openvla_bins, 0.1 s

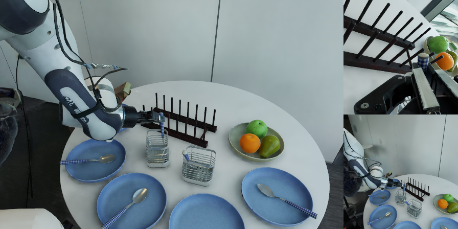R -42 17 933, 79 6 61, 61 -18 -77, 15. Camera 710, 0 -80 -60

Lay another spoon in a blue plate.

127 118 123 128 128 128 0
